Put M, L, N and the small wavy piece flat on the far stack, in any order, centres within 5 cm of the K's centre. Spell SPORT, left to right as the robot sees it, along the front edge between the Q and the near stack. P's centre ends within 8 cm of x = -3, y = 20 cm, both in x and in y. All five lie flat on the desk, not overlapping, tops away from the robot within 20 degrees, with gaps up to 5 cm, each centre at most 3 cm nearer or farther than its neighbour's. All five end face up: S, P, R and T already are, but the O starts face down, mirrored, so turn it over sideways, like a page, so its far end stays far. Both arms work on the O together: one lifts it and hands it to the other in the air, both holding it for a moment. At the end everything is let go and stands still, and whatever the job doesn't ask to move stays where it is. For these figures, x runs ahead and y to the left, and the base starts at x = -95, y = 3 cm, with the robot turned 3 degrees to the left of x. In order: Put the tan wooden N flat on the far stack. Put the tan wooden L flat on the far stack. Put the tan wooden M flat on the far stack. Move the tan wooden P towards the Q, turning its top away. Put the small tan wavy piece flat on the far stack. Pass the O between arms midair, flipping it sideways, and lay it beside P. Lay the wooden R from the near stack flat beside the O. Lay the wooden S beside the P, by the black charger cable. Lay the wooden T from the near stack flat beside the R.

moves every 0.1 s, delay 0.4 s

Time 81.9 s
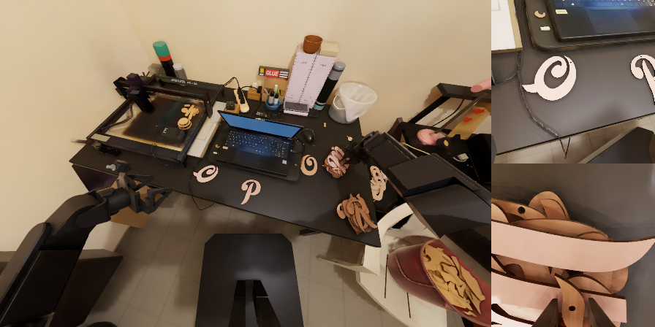C559 R618656344489599510569514429024e615577271 L430616298552559562584478451099e396584192

hold
R501491499
R503483498
R496471498
R495464493501498497500
R473479491499492494500
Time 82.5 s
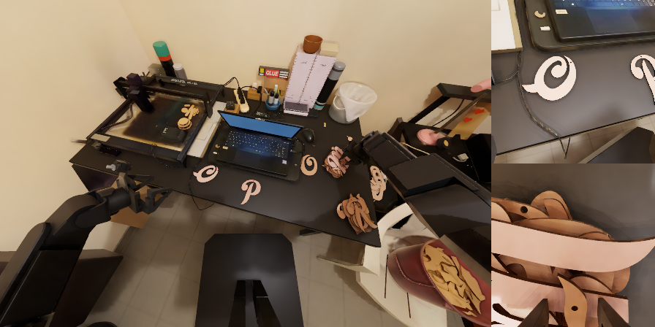C559 R617656344489599509569514429031e615577270 L430616298552559562584478451099e396584192

R451495491498488491500
R435511489496486492500
R426518489495485493500
R449529492497490496500
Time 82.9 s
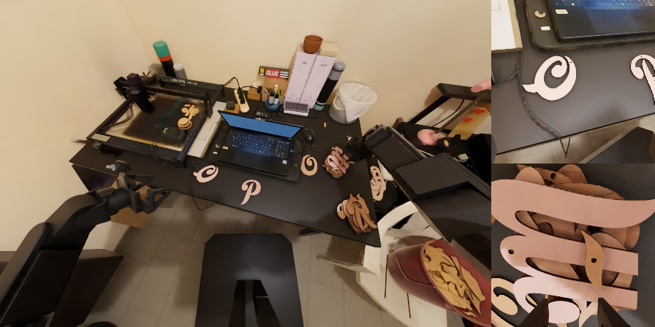C559 R613646344489599509568514428031e617576268 L430616298552559562584478451099e396584192

R472536497499494498500
R497535494
R507531491497502499500
R507517493498502499500
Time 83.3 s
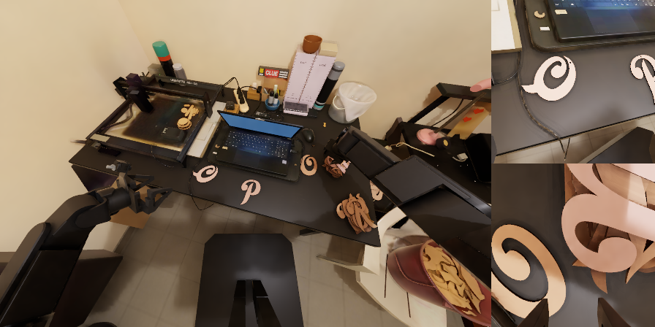C559 R590650340499600503579503439031e611580271 L430616298552559562584478451099e396584192

R506507494498502499500
R503502498
R503501498
R503501498
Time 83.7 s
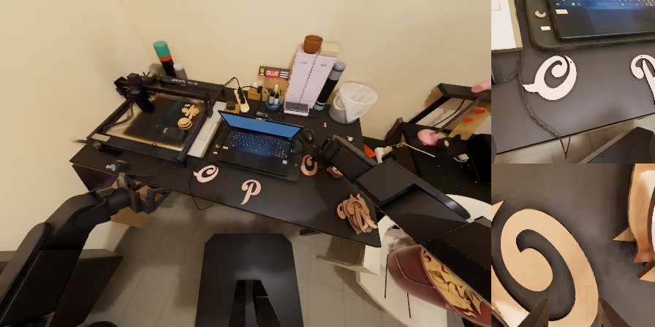C559 R585661340500600503582502442031e605585273 L430616298552559562584478451099e396584192

R502501499
R502501498
R501501498
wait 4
R501501499
R501502498
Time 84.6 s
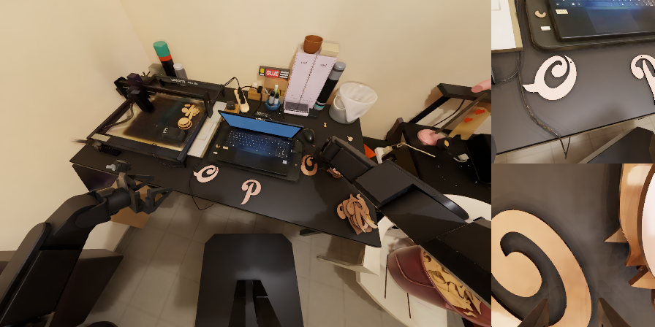C559 R586662339500600502581501442031e604585273 L430616298552559562584478451099e396584192

R501504497
R501506496
R500506497
R499506499
R499505500
R500504500
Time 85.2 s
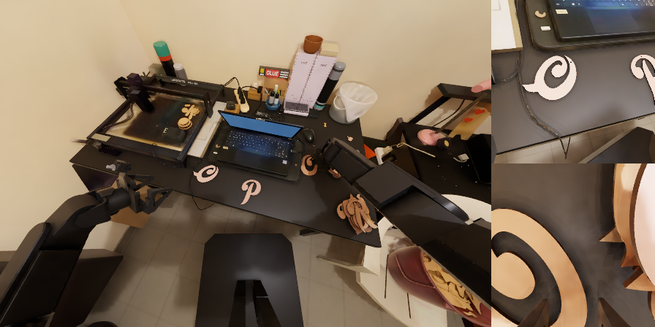C559 R587663338501600502581500441031e604586272 L430616298552559562584478451099e396584192

hold
hold
hold
hold
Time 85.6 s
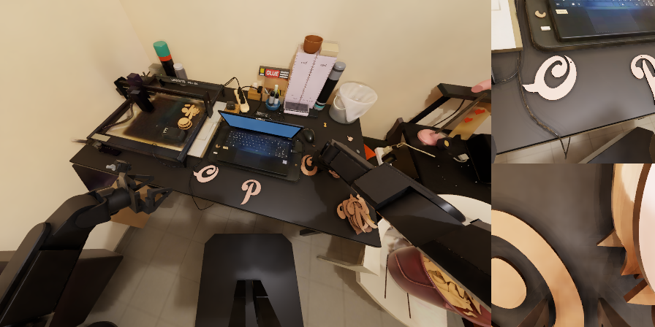C559 R587665338501600502581500441031e604586272 L430616298552559562584478451099e396584192

R499501500500500501479
R499501500500500500479
R499501499499500500488
R497498500500499500494
R498497500500500500494
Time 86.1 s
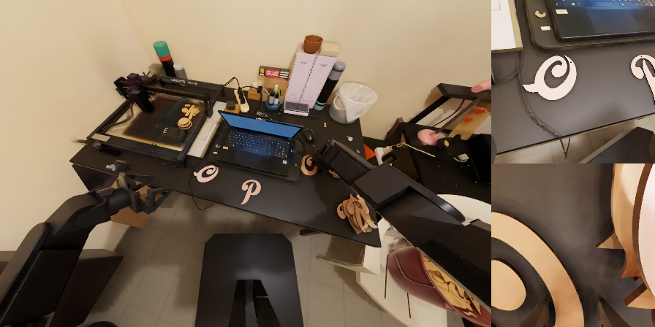C559 R587665338501600502581500441026e604587272 L430616298552559562584478451099e396584192

R497497501500499500495
R498491500500499500505
R497484501
R499471503
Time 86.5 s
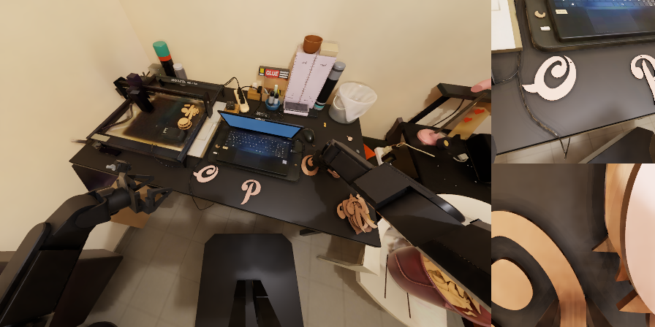C559 R587665338501600502581500441016e604587272 L430616298552559562584478451099e396584192

R502462503502498499500
R503463506504497499500
R503470505503497499500
R505480505502497498500
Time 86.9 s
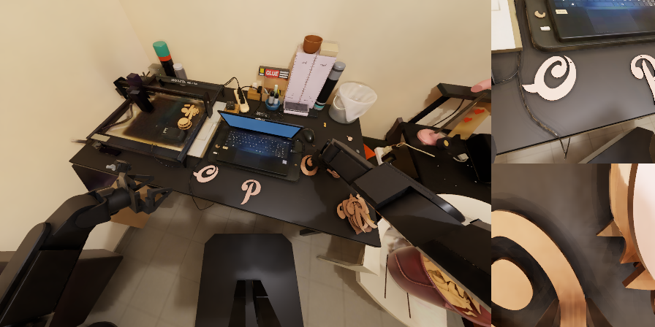C559 R586663337500600499579500439016e604586272 L430616298552559562584478451099e396584192

R507486507503498497500
R507490505502499497500
R507491504502498498500
R507492504502498498500
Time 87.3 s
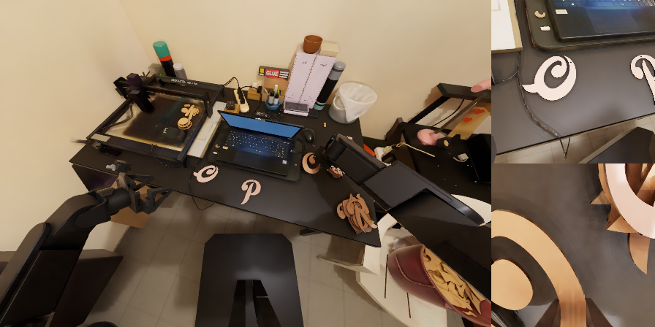C559 R585655335498600499580501440016e608584271 L430616298552559562584478451099e396584192

R507492504
R506493503
R502495503
R500497502
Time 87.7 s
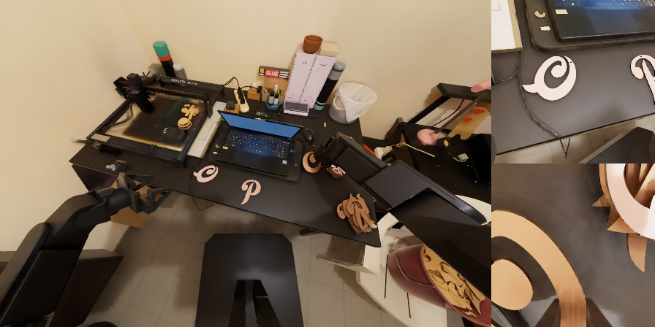C559 R585654336499600500580501440016e609583271 L430616298552559562584478451099e396584192

R501499500
hold
hold
R498496492501499504500 L509498502499503497460
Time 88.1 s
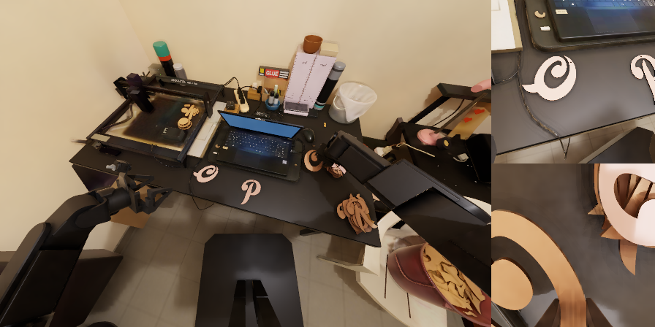C559 R586652337500600501581501441016e610582271 L430616298552559562584478451099e396584192

R495494483503498509500 L518497503497505493460
R492489464505497519500 L533495508494509489460
R490488448505496524500 L543495510492512485476
R485480441508494528500 L554494513490516481491
R474472443511494532500 L561496513487517479500
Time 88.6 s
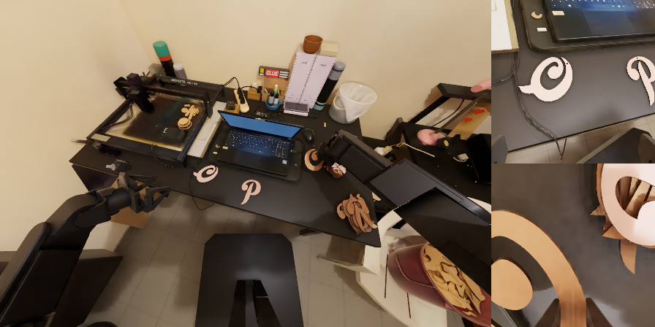C559 R585650337497600503582504443016e612582268 L432616298555557561583474450074e396584193

R456470458511494533500 L563497515487518479500
R443472473510494533500 L566496514487518478500
R433474495510494535500 L570497514486517476500
R425478503509494536500 L572496513486517475500
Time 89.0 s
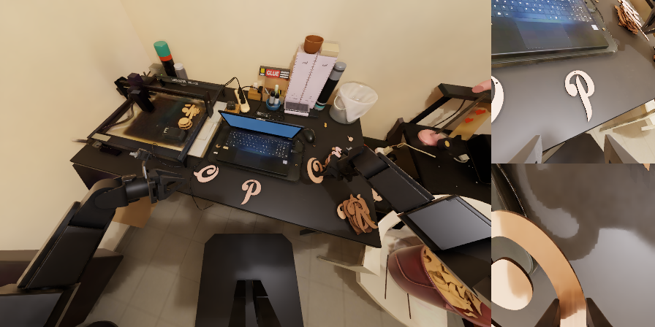C559 R579644317460591509578539451016e621584245 L452612301579546541561449440040e395589207

R426484504507495535500 L570498513487516478500
R431487506506495535500 L570498512487515479500
R439489506505496532500 L564499507492509487500
R445490509504497528500 L558503503496503497500e534511520
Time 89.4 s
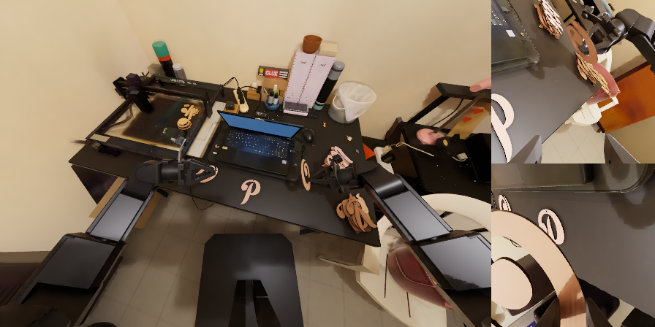C559 R555632308422561513555578470016e618590230 L477608306597522511524423440040e402597229

R458494505502497521500 L541501498e520505511
R468498504500498515500 L529499497
R484501502499500508500e493502508 L517497500
R492502502498501504500e500499506 L511497499
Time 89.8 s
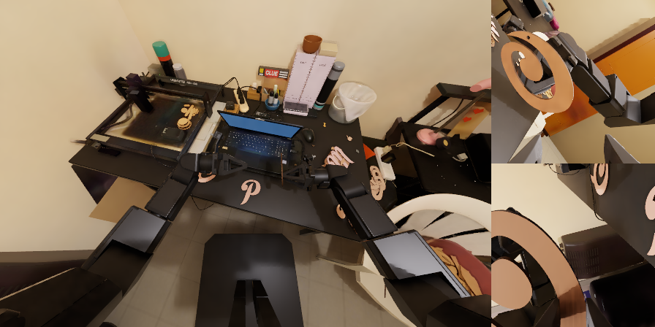C559 R530624310402518509516597484016e601602231 L502606310600500494497414449040e418605244

R498503499 L506498500
R503503501 L506498500
R503501501 L505498500
R502501501 L506498500
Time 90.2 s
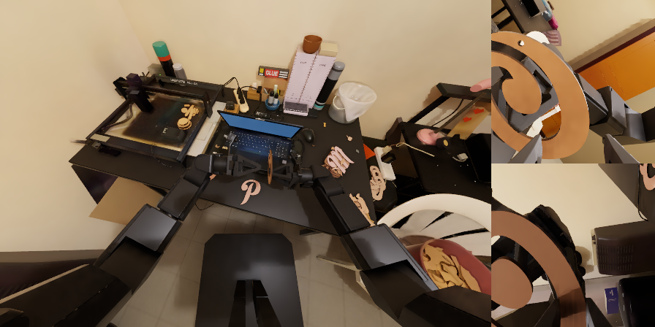C559 R518622310400500507499599487016e593606234 L511607309600500493496414450040e423606246

R502501501 L505498501
L503499501
hold
hold
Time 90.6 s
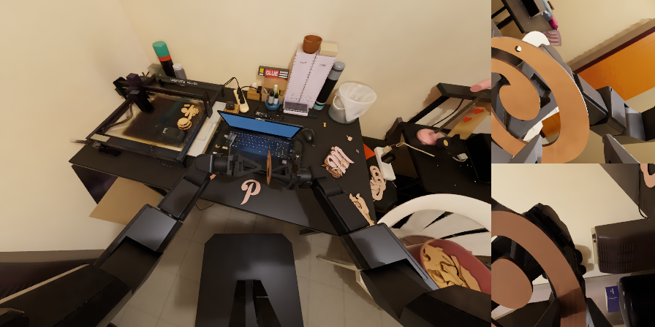C559 R518623310400500506499599486016e593606235 L511607309600500493496414450040e423606247

hold
hold
hold
L502500498
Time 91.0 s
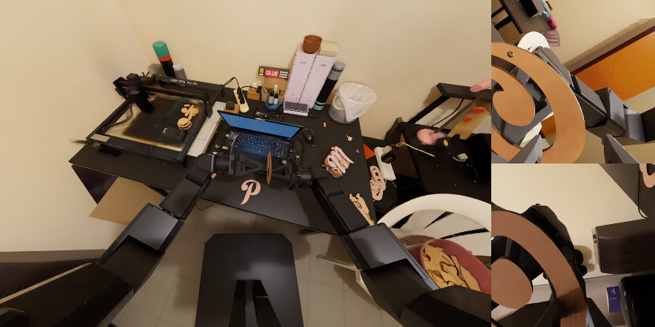C559 R519623310400500507499599485016e593606235 L512607309600500492496414450040e424606247

L504501497501499500500
L507502494
L510503491501499499500
L512504489
L514502489500500499500
L512500493
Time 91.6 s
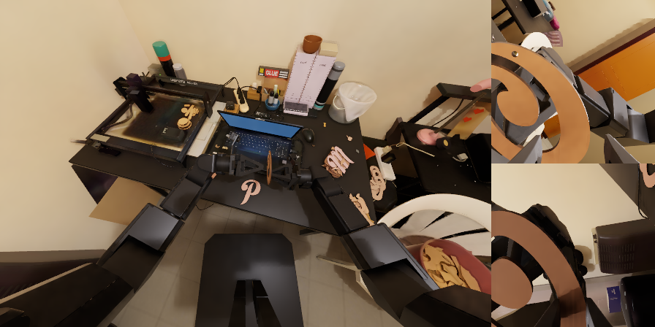C559 R519623310400500507499599485016e593606235 L513607309600501493497414449040e424607247

L510498495
L507499495
L506499496
L504499496
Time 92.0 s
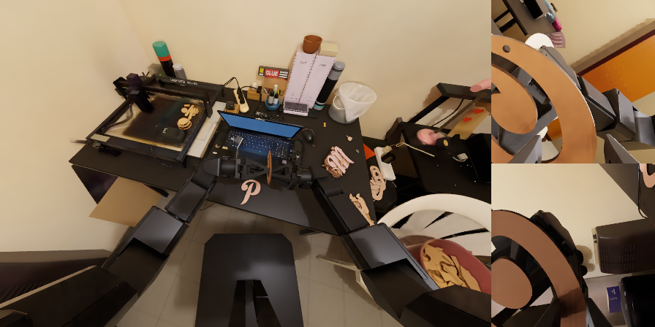C559 R519623310400500507499599485016e593606235 L517609308600501495498415447040e427608246

L503499496
L501500497
L501500496
L501500497
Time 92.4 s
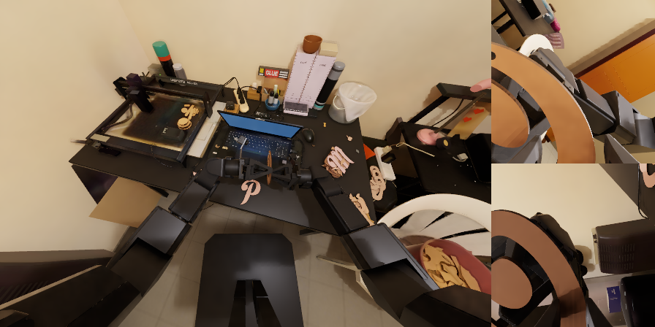C559 R519623310400500507499599485016e593606235 L520608307600500494497415447040e429608246

L501500497
L501500497
L500500497
hold
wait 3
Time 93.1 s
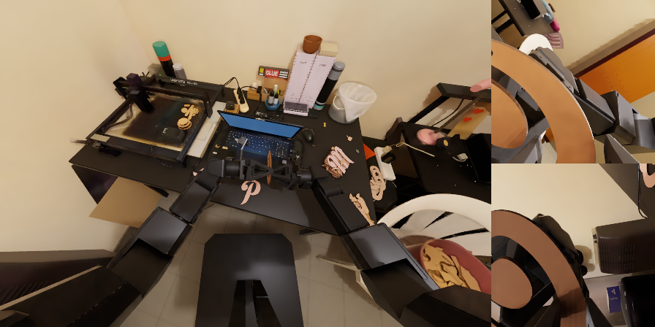C559 R519623310400500507499599485016e593606235 L520609307600500494497415448040e429609246

L500499500500500500478
L500499500500500500478
L500499500500500500489
L500499500500500501494
L500499500500500501494
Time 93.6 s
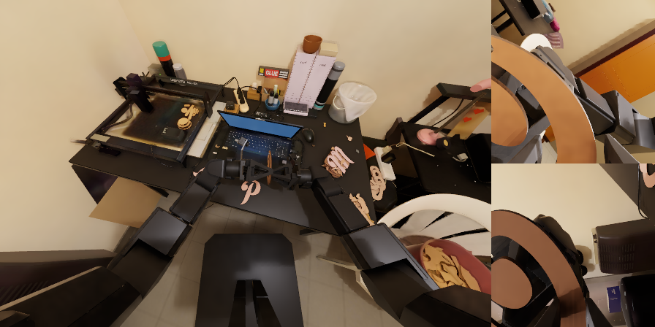C559 R519623310400500507499599485016e593606235 L520609306600500494497415448034e429609245

L500499500500500500494
L500499500500500500504
hold
hold
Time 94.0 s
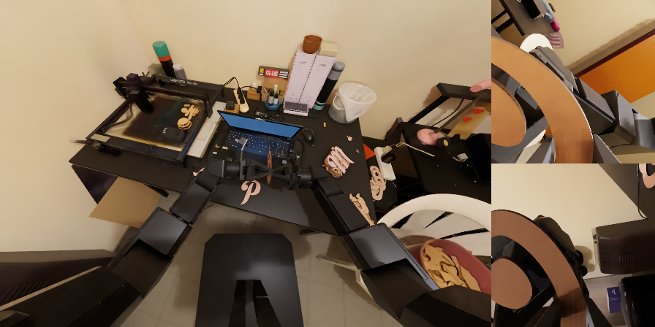C559 R519623310400500507499599485016e593606235 L520609306600500494497415448024e429609245

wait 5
R500500500500500500520
R499499500500500500520
R500499500500500500513
hold
hold
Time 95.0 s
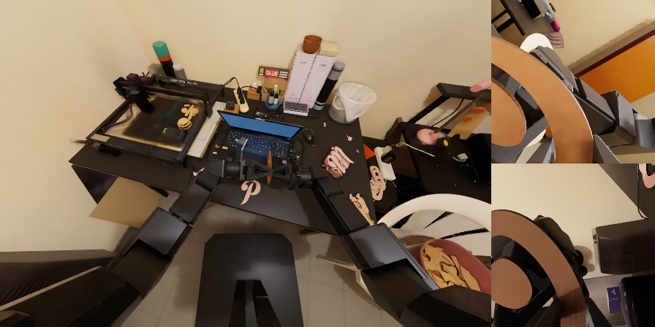C559 R519623310400500507499599485019e593606235 L520609307600500494497415448024e429609245

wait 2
R509500499
R518500499
R537502497501500497500
R552504496501500494500e537480495
R566512490502498480500e556465494 L501505498500500506500
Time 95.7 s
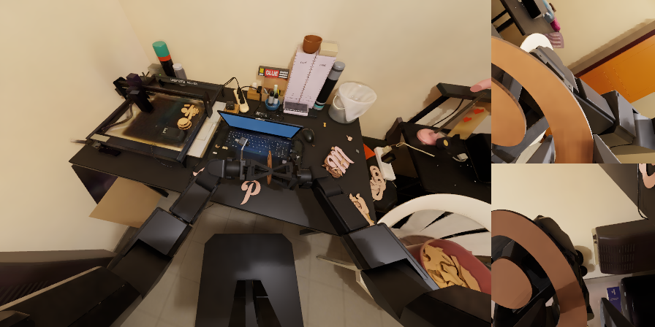C559 R519623310400500507499599485034e594606235 L520609307600500494497415448024e429609245

R571520483503495467500 L504511497501500512500
R569515478504492465500 L507518493503501520500
R563511477505491466500 L509526492504501529500
R563512477505491466500e547444496 L510528490505502535500
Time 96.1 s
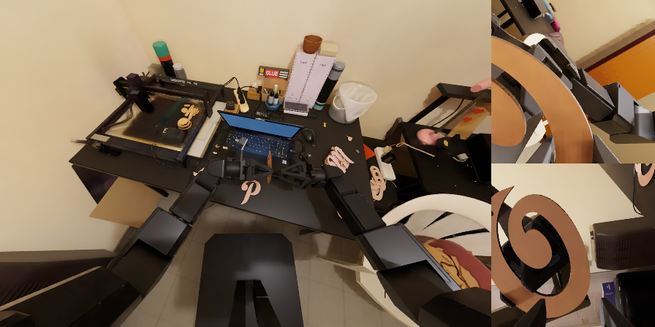C559 R533623310400506505505599488034e603600234 L520610307600502495499415448024e429609245

R565513476504492466500e543442497 L512529490506503539500
R568515474503491464500 L516525491506504539500
R563513476503491467500 L522524491506504537500
R560513475503491468500 L529524489505504536500
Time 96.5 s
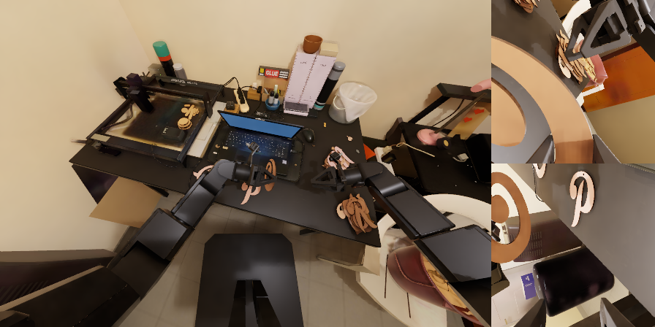C559 R563630304415553500553585497034e625582231 L524622304592539495531421447024e430608247

R563513476503492467500 L526530488504504539500
R557512477502492470500 L520540491502503538500e554484543
R548510479502493475500 L516546493501503535500e555481539
R532508484501495482500 L503549501502503523500
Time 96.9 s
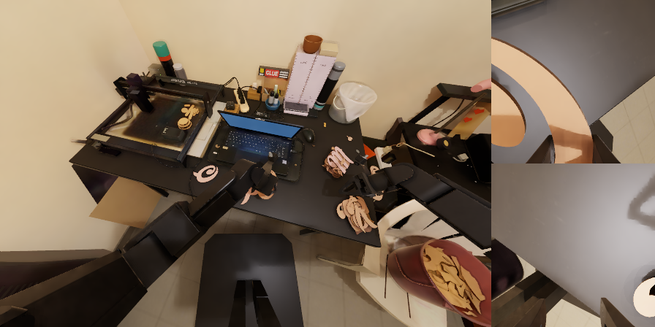C559 R592636297452588499587548510034e638562230 L527638300551586498570458442024e439607257

R522506485499496488500 L501549501500500508500
R508504492500498495500 L493538499498498504500
R501502494 L491529496496498504500e503497504
R498501496 L496514499498499502500e502495508
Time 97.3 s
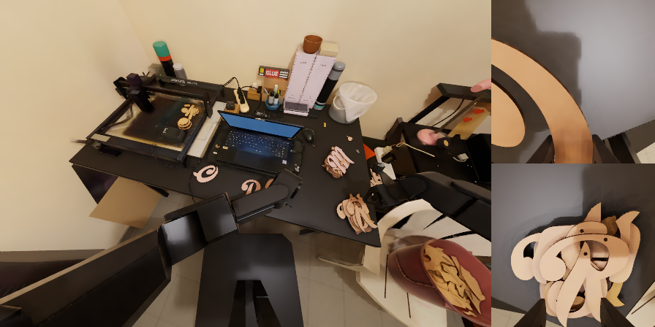C559 R616640291492600502598507520034e643550228 L535651296506600502578496438024e458603270

R498501497 L494504507501500503500
R498501496 L495500509
R498501496 L495501508
R498501497 L495501507
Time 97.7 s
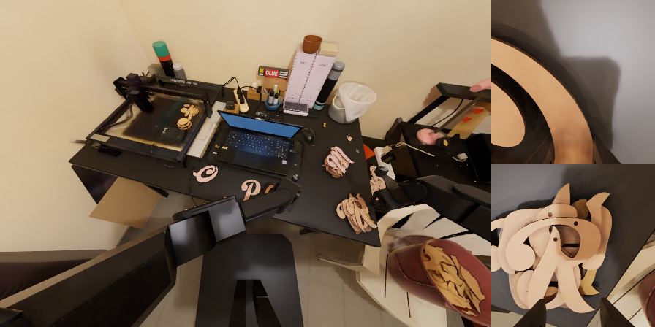C559 R621641289499600502598500521034e643548228 L535664294503600499579497439024e462603269

L495501507
L496501506
L498501504
L499500502
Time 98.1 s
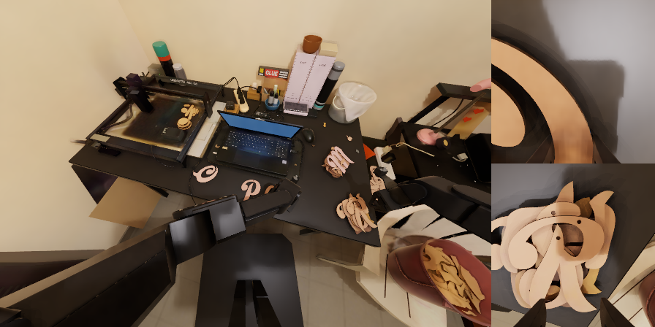C559 R620641289499600502598500522034e643548228 L535664294502600500579498438024e462603270

hold
hold
hold
hold
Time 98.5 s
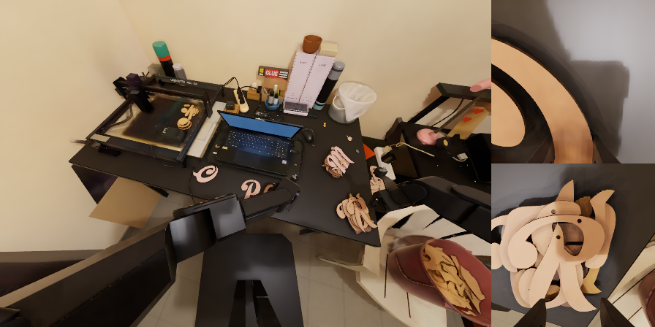C559 R620641289500600502598500522034e643548228 L534665296501600500579500439024e462602271

hold
L500500500500500500516
L500500500501501500516
L500500500500500500511
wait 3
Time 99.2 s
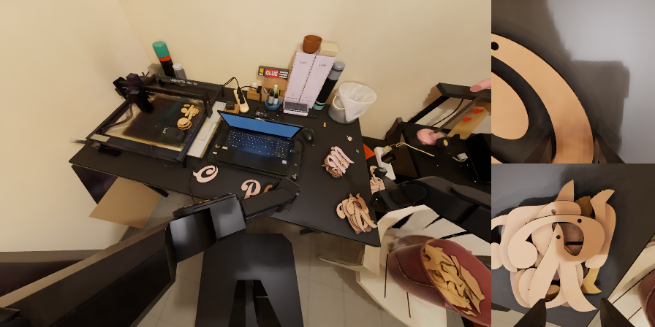C559 R620641288500600502598500522034e643548228 L534665296501600500579500439032e462602271

hold
R501500501 L500491500
R502501501 L499483500
R503503503 L499464501
R504504505500501501500 L497450502502501498500e485486523
R506506505499502502500 L475451505507501493500e457487521
R505506509500502503500 L455456506512501490500
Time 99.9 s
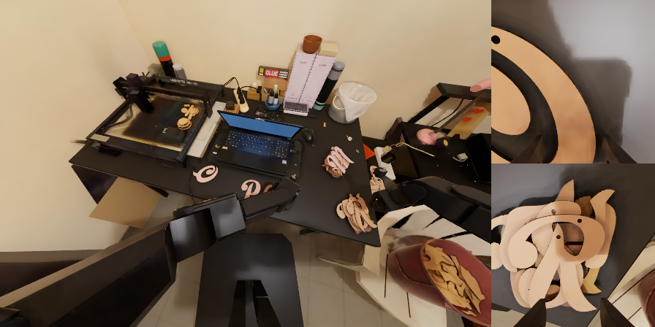C559 R620641288500600502598500522034e643548228 L533664295499600499580500440038e462602272

R504508509500503503500 L435470499511498488500
R504509509499504504500 L434477494510498486500
R505509510499503504500 L436476492510497486500e415487474
R507510511500503504500 L435475493510497486500e416478470
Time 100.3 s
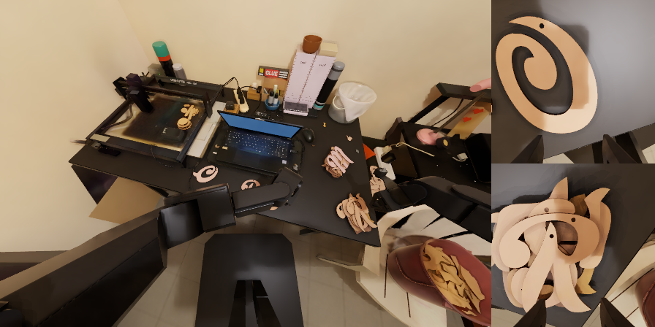C559 R622643289499600501597500524034e643549228 L528647298503600504581500441038e453598277

R507512510500504504500 L434473496511498487500
R505514510499505504500 L433476493509497487500
R502515508499503503500 L433477494509497488500
R500515507500502502500 L431475497510496488500
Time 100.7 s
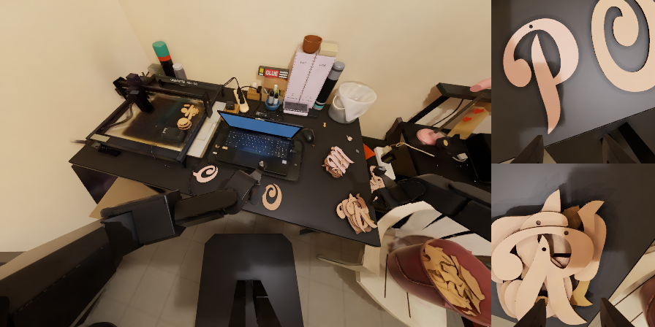C559 R624645292496600500597504523034e642552230 L502639299519596522583496444038e420595269

R500514504 L430476498511495489500e440442446
R499514503 L429478497510495490500e449435450
R499512503 L431479497509496490500
R498511503 L427480500510496492500
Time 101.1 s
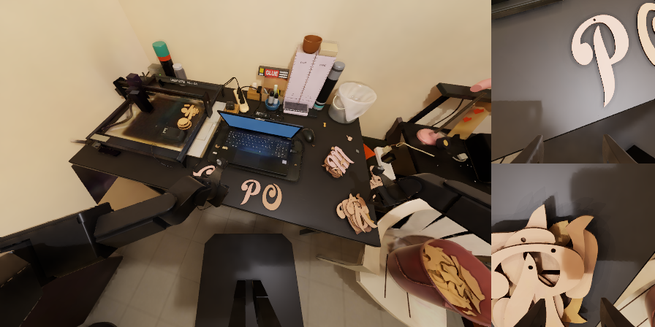C559 R625650294492600498598508521034e640556232 L476631299536586537583488446038e390580252

R498509504 L430487501508495495500
R498508504 L436494500506495497500
R497506504 L456496499504496497500
R498505504 L466499499501497499500
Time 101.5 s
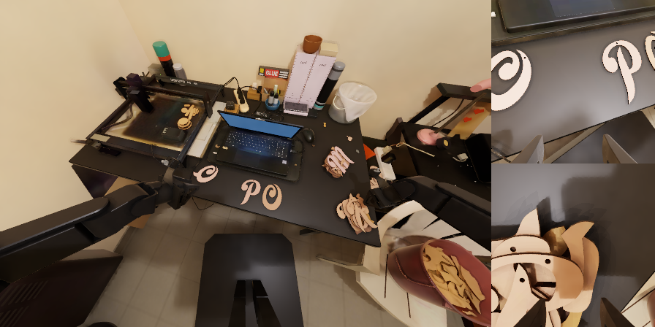C559 R626654293492600498598508520034e639559232 L452620299551568552582479447038e371556235

R498504505 L483500498
R498503505 L490502499
R498502504 L496501498
R497501504 L498500497
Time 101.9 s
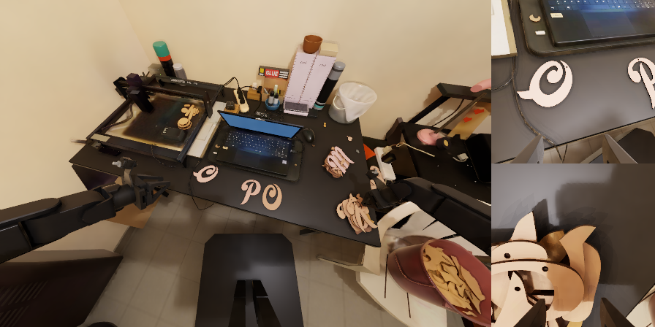C559 R626657293492600498598508520034e638561233 L432616300553558562583477450038e365536231

R498501504 L498500497
R498501503 L498500497
L498499499
hold
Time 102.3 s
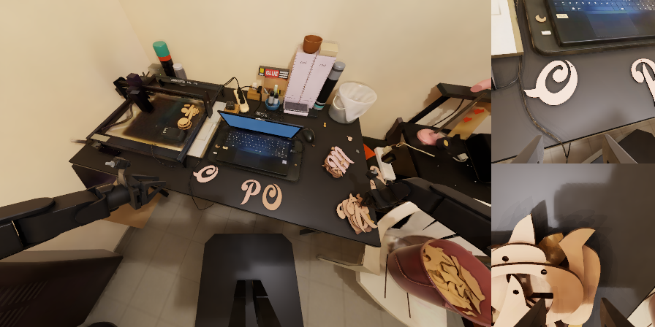C559 R626657294492600498598508520034e638561233 L429616300553558562583477450038e365534231

hold
hold
hold
hold
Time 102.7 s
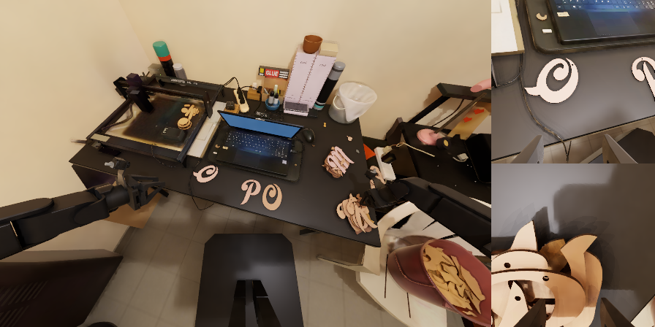C559 R625658294492600498598509519034e638562233 L428616300553558562584477450038e365533231

R499501499
R499503498
R498505497
R499507496
R499507497
R500507497
R500503498
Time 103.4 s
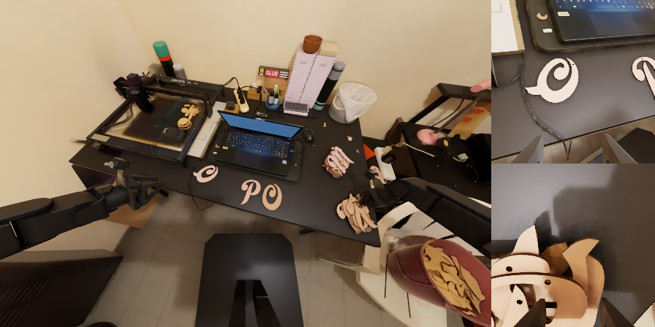C559 R625658295491600499598509519034e637563233 L428616300553558562584477451038e365533231

hold
hold
hold
R501499500500500500479
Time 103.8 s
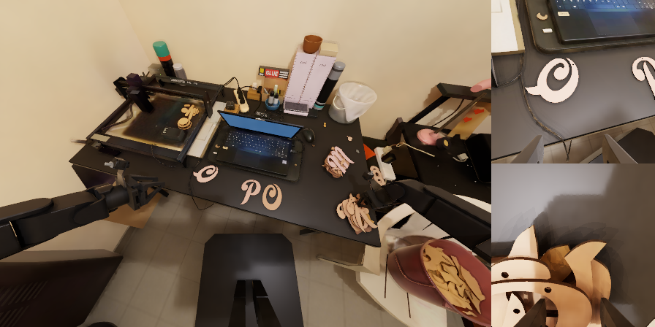C559 R624661294491600499598509519034e637564234 L428616300553558562584477451038e365533231

R501499500500500500479
R501499500500500500489
R501499500500500500493
R501499500500500500493
